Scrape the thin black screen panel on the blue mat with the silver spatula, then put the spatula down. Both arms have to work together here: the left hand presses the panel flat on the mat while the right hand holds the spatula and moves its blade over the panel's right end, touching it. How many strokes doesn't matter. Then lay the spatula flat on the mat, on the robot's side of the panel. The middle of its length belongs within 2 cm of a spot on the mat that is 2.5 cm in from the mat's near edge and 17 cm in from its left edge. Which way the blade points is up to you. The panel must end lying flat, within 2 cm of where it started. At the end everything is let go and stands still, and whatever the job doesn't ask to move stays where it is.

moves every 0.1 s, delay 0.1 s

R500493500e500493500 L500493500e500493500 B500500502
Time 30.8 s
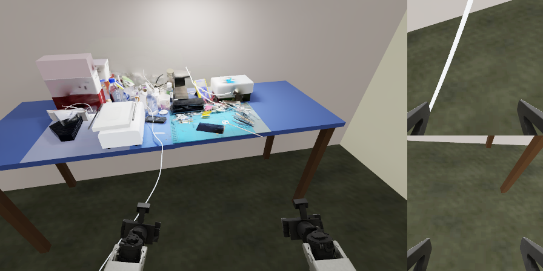C535 R587684361511560579598482500090e577656210 L437689360489563577598518499089e446656210 E500536

R503487499e501486499 L501484501e500486500
R503480499e501480499 L501478501e500480500
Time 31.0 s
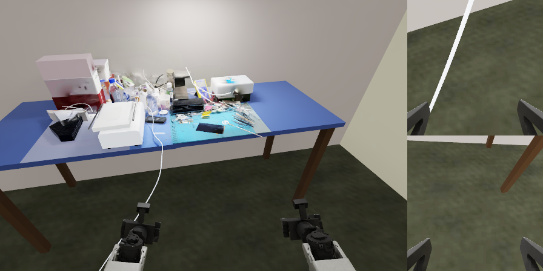C535 R587684361511560579598482500090e577656210 L437689360489563577598518499089e446656210 E500536

R502478499e500478499 L500476501e500478500
R501478499e500477499 L500477500e500477500
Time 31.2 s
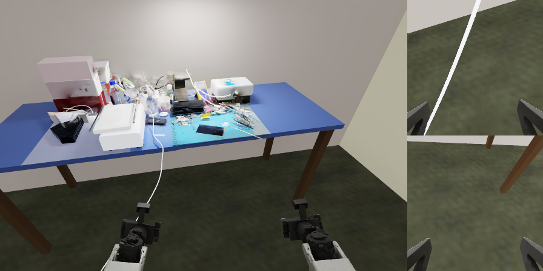C535 R587685361511561579598482500090e577656210 L437689360489563577598518499089e446656210 E500536

R502478499e500477499 L500477500e500477500
R502477499e500477499 L500477500e500478500
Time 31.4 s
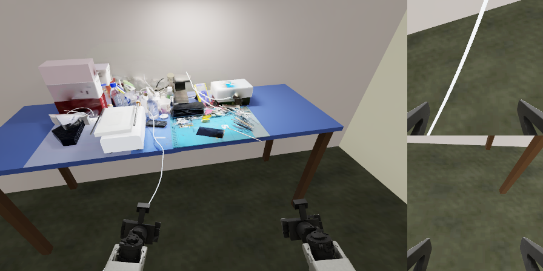C535 R587685361511561579598482500090e577656210 L437689360489563577598518499089e446656210 E500536

R502478499e500478499 L500477500e500478500
R501478499e501478499 L501477500e500478500
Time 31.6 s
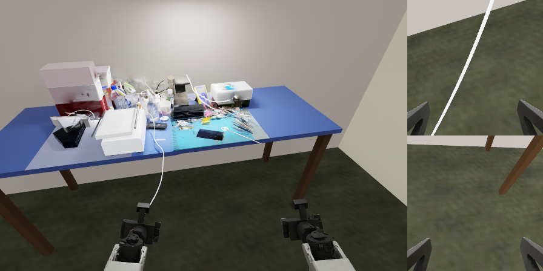C535 R587685361511561579598482500090e577656210 L437689360489563577598518499089e446656210 E500536

R501478499e501477499 L500477500e500478500
R502478499e500477499 L500477501e500477500
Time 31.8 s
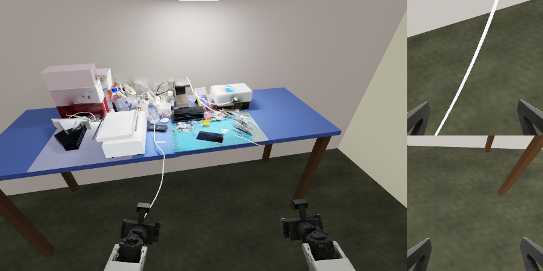C535 R587685361511561579598482500090e577656210 L437689360489563577598518499089e446656210 E500536

R502477499e500477499 L501477500e500477500
R502477499e500478499 L500477500e500478500
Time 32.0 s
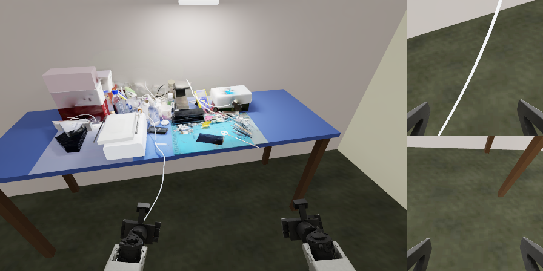C535 R587685361511561579598482500090e577656210 L437689360489563577598518499089e446656210 E500536

R502478499e500478499 L500477500e500478500
R501478499e500478499 L500477500e500478500
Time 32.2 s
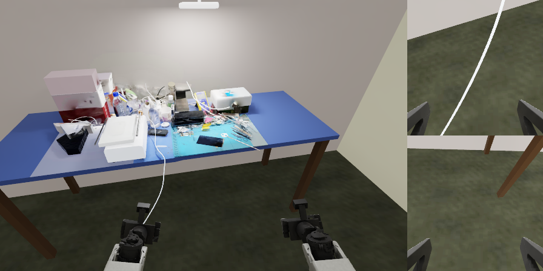C535 R587685361511561579598482500090e577656210 L437689360489563577598518499089e446656210 E500536

R501478499e501477499 L500477500e500477500
R502478499e501477499 L500477501e500477500
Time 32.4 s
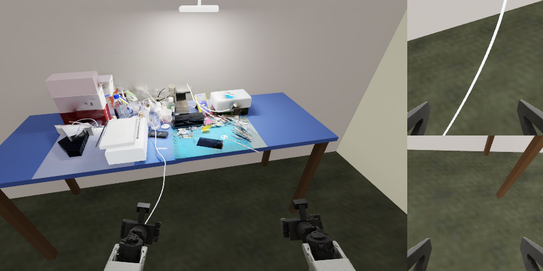C535 R587685361511561579598482500090e577656210 L437689360489563577598518499089e446656210 E500536

R502478499e500477499 L500477501e500477500
R501478499e500478500 L500477500e500478500
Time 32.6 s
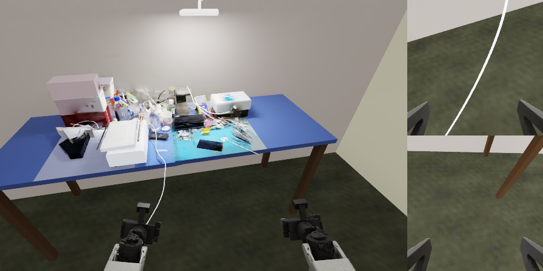C535 R587685361511561579598482500090e577656210 L437689360489563577598518499089e446656210 E500536

R501477499e500478500 L500477500e500478500
R502478499e500478499 L500478500e500478500
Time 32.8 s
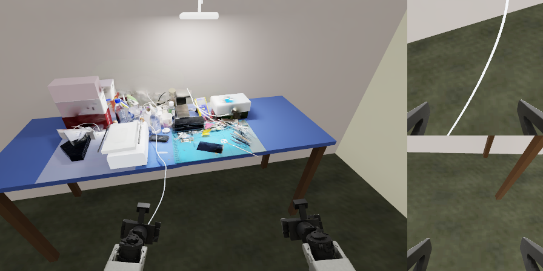C535 R587685361511561579598482500090e577656210 L437689360489563577598518499089e446656210 E500536

R502478500e500477500 L500477500e500477500
R501478499e500477500 L500477500e500477500
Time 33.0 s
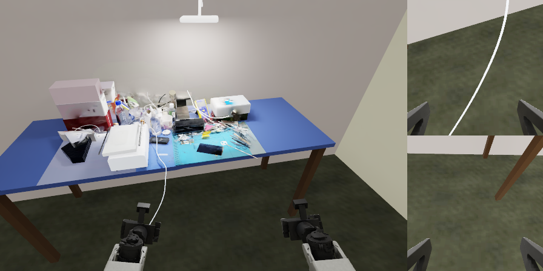C535 R587685361511561579598482500090e577656210 L437689360489563577598518499089e446656210 E500536

R501477499e501477499 L501477500e500477500
R502477499e501478499 L500477500e500478500
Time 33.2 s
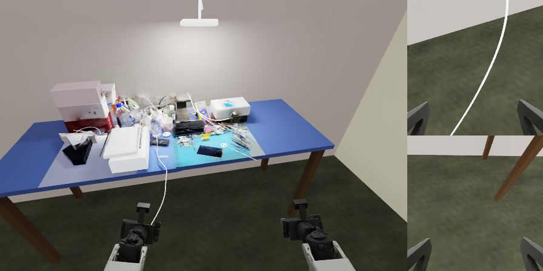C535 R587685361511561579598482500090e577656210 L437689360489563577598518499089e446656210 E500536

R502478499e500478499 L500478500e500478500
R501478499e500478499 L500478500e500478500
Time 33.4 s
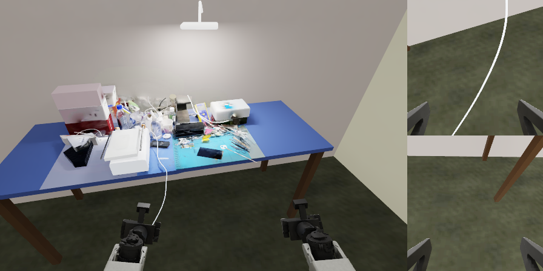C535 R587685361511561579598482500090e577656210 L437689360489563577598518499089e446656210 E500536

R501478499e500477499 L500477500e500477500
R502478499e500477499 L500477500e500477500
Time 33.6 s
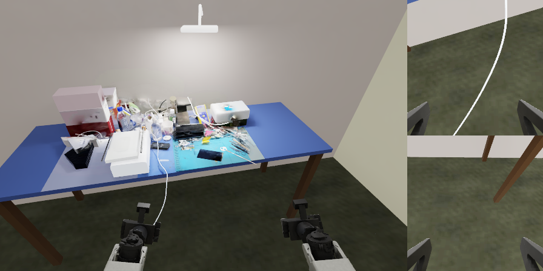C535 R587685361511561579598482500090e577656210 L437689360489563577598518499089e446656210 E500536

R502478499e500477499 L500477500e500477500
R502478499e501478499 L500478500e500478500
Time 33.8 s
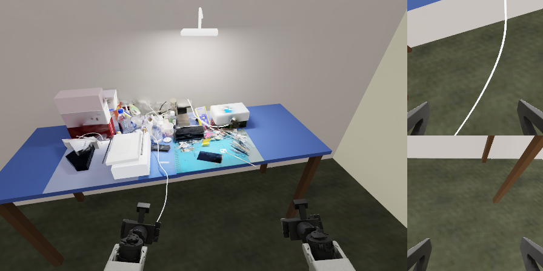C535 R587685361511561579598482500090e577656210 L437689360489563577598518499089e446656210 E500536

R502482499e501482499 L500482500e500482500
R501488500e500489500 L500489500e500489500
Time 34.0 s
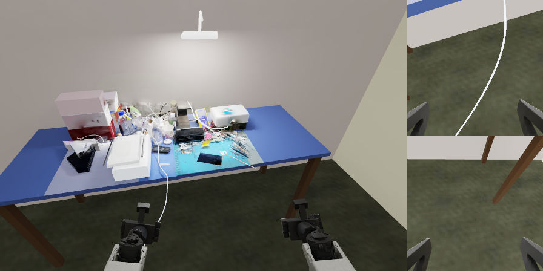C535 R587684361511560579598482500090e577656210 L438689360489563577598518499089e446656210 E500536

R501495500e500494500 L500495500e501494500
R502499499e500495499 Le501495500
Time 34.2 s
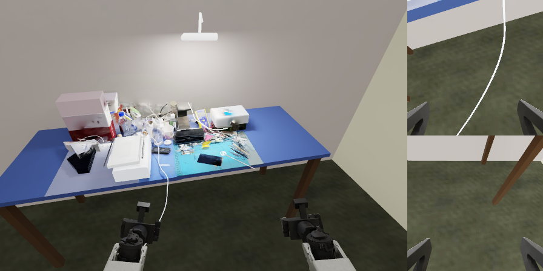C535 R587683361511560579598482500090e577656210 L438688360490563577598518499089e446656210 E500536

R501499499e500495499 Le500495500
R501499499e500495499 Le500495500
R501499499
hold
hold
R501498500
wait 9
R490493500496494499500 L509491498500504499460
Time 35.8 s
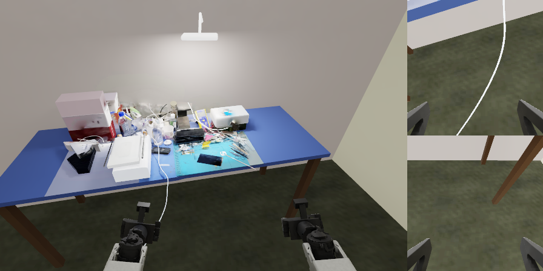C535 R587684361511560579598482500090e577656210 L438688360490563577598518499089e446656210 E500536

R479487500491488499500 L519484495499508497460
R475480503491485498500 L523479493499510497460
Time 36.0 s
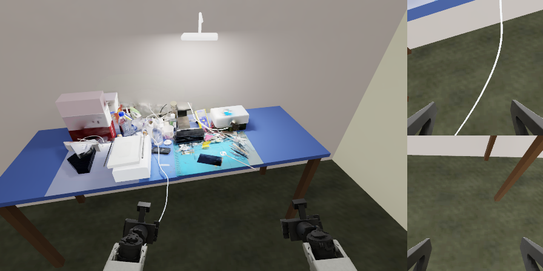C535 R584684360507565576598483506090e580656211 L440686360493564577599516496065e445656209 E500536

R479475506493486497500 L521480493500510498460
R479477505492486497500 L521482493500510498461
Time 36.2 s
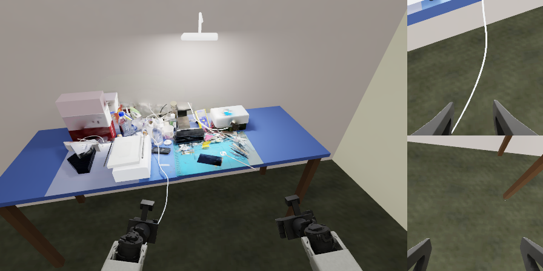C535 R579681360499570571597483518090e586654214 L445682358500564577598514488031e442655208 E500536

R478480503491485498500 L522482492499510497477
R478478502491485498500 L522478492499510497500
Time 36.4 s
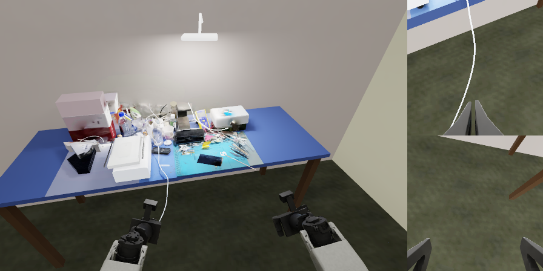C535 R575679360495573568595483526090e591653217 L448680357505564577598513483004e440655208 E500536

R492481503494493497500 L512483495499506499500
R490481504493494497500e413503512 L511483495499505499500
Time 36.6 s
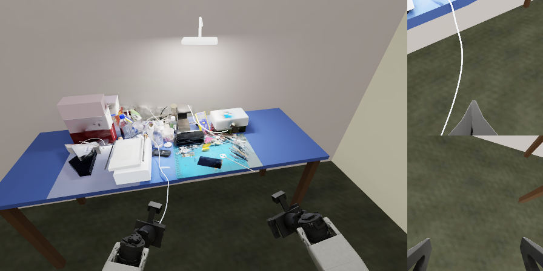C535 R569681360486577562591485539090e596651220 L453682356512565575597510476000e438655207 E500536

R474484501489490499500e406509519 L518483494499508498500
R453487495484484500500e420505528 L525481493500510497500
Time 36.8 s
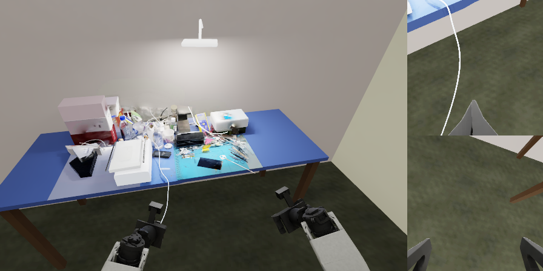C535 R573678363489578561589480541090e589653223 L456681355516565574595509472000e436654207 E500536

R452483495482481500500e441499536 L523480493500510497500
R457475499482480499500e465493543 L521479494499510497500
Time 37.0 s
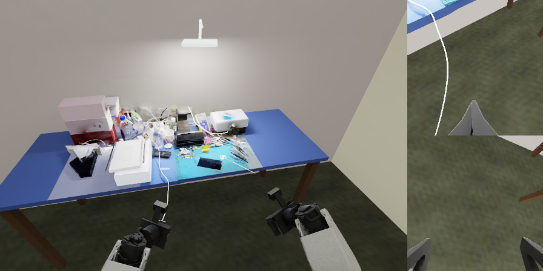C535 R567679361485581556586483548090e582654224 L460678353521565573594507466000e434654207 E500536

R459470502483480498500e485489548 L521480494499510497500
R461470503484479497500e498485549 L521479495500510498500
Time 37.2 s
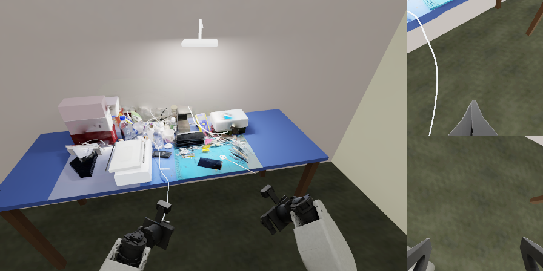C535 R559676360478587544580490560090e575654231 L466675351530566569591504458000e430653207 E500536

R461471503486480497500e506483548 L522478495500510498500
R467473505488481497500e510482546 L523478494500510497500
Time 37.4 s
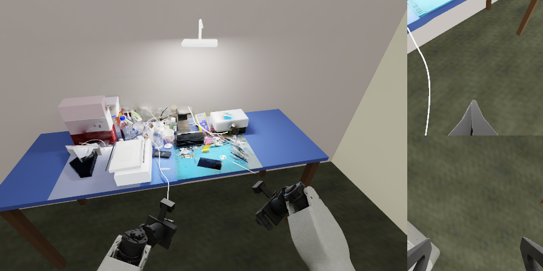C535 R554673360475590535573494568090e575652237 L469672350534565568588502453000e428652208 E500536

R489482508495491498500 L512485498500505498500
R504491508 L503493500
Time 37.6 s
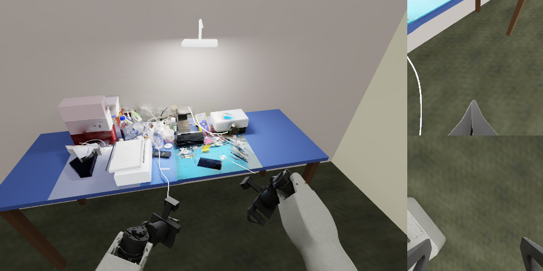C535 R544667360471594521561501579090e577649247 L475668348541565564584500446000e426652210 E500536

R504501500 L500497501e495496501
R499504497 Le495496501
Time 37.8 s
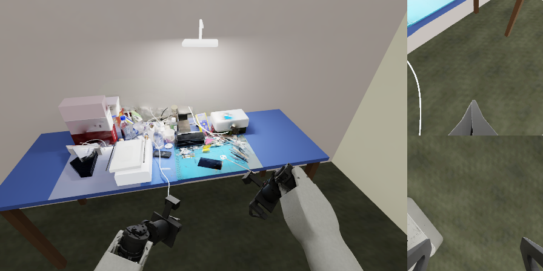C535 R546665362472594522562500579090e578648249 L475666348542565564584500446000e425652210 E500536

R498502498
R498500499 L499498501
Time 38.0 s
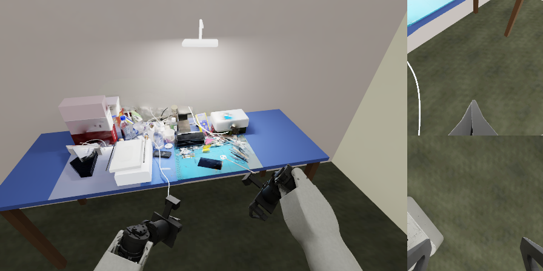C535 R546666362472594521562501579090e578648249 L475666348542565564584499446000e424651210 E500536

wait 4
B505500500
B510500500
B514500500
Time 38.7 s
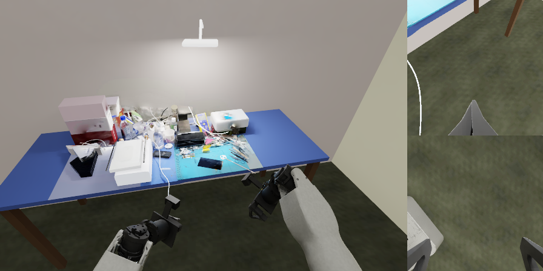C535 R546666361472594521562501579090e578648249 L475666348542565564584500446000e424651211 E500536

B518500500
B519500500
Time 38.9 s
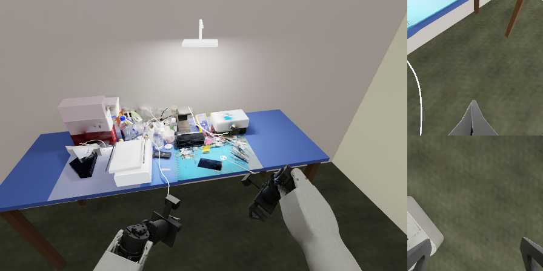C535 R546666361472594520562501579090e578648248 L475666348542565564584500446000e424651211 E500536

B520500500
B520500500
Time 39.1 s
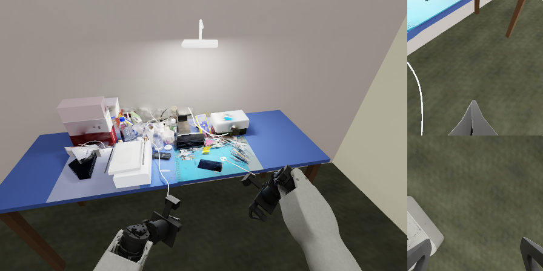C535 R546666361473594521562501579090e578648248 L475666348542565564584500446000e424651211 E500536

B520500500
B520500500
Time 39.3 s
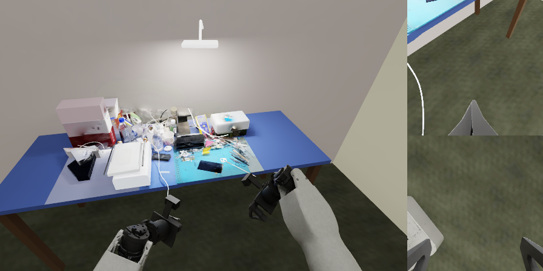C535 R546666361473594520562501579090e578648248 L475666348542565564584500446000e424651211 E500536

B520500500
B520500500
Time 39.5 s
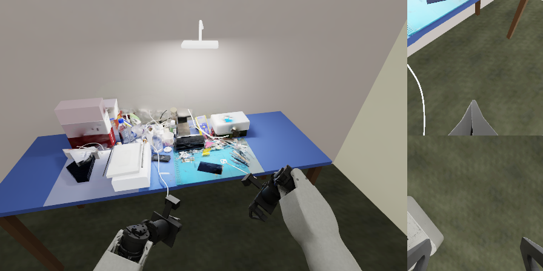C535 R546666361473594520562501579090e578648248 L475666348542565564584500446000e424651211 E500536

B520500500
B520500500
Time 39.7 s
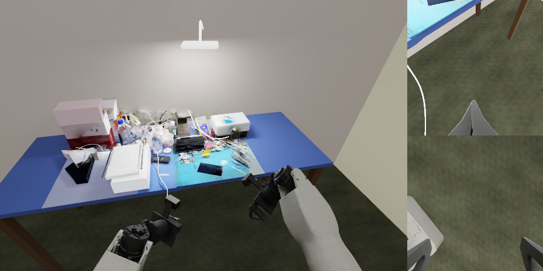C535 R546666361473594520562501579090e578648248 L475666348542565564584500446000e424651211 E500536

B520500500
B520500500
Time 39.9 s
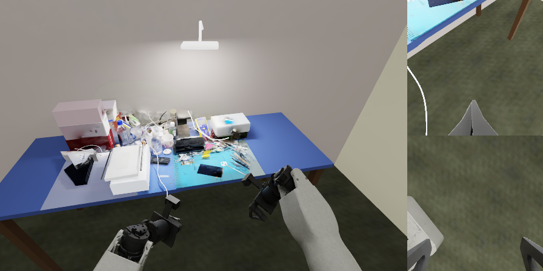C535 R546666361473594520562501579090e578648248 L475666348542565564584500446000e424651211 E500536

B520500500
B520500500
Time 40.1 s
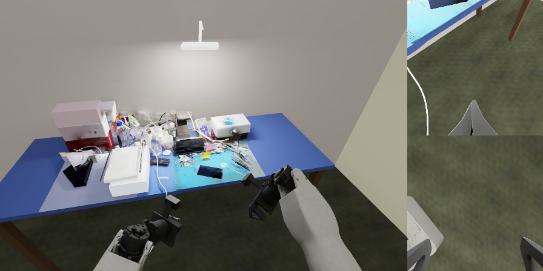C535 R546666361473594520562501579090e578648248 L475666348542565564584500446000e424651211 E500536

B520500500
B520500500
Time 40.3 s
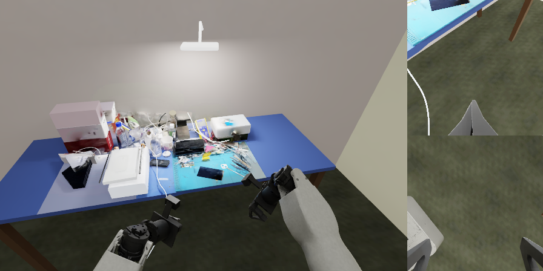C535 R546666361473594520562501579090e578648248 L475666348542565564584500446000e424651211 E500536

B520500500
B520500500
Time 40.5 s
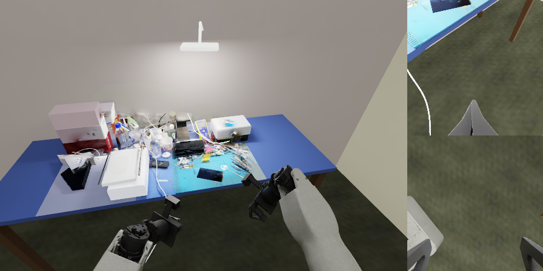C535 R546666361473594520562501579090e578648248 L475666348542565564584500446000e424651211 E500536

B520500500
B520500500
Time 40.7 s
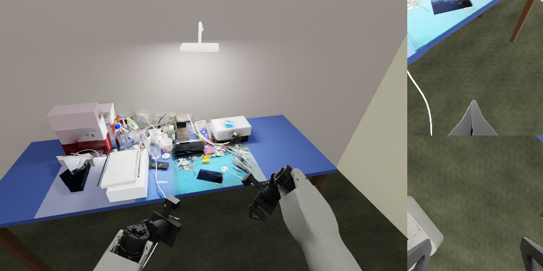C535 R546666361473594520562501579090e578648248 L475666348542565564584500446000e424651211 E500536

B520500500
B520500500
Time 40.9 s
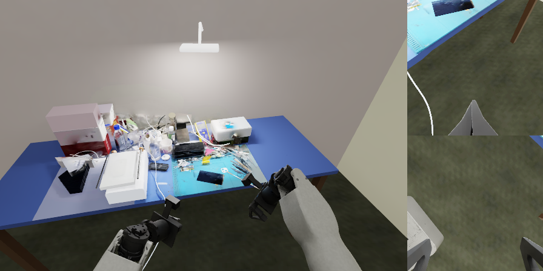C535 R546666361473594520562501579090e578648248 L475666348542565564584500446000e424651211 E500536

B520500500
B520500500
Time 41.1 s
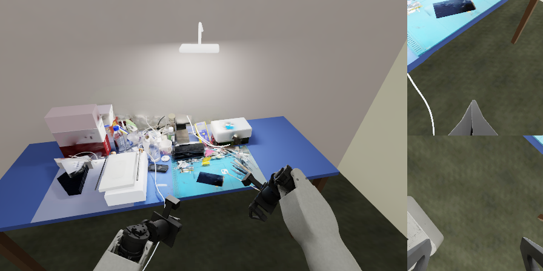C535 R546666361473594520562501579090e578648248 L475666348542565564584500446000e424651211 E500536

B520500500
B520500500
